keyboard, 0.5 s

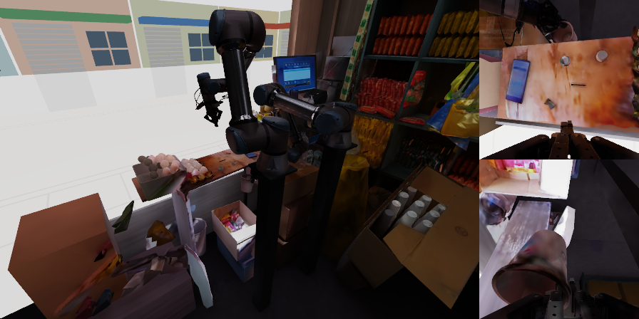R 77 772 1135, -60 68 -43, 61 3 -79, 10. L -153 477 1343, 18 98 9, -80 19 -57, 1. Camera 717, 0 48 88, 100 0 0

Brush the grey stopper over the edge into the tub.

R> a5 f2 w8 x10 L> x1
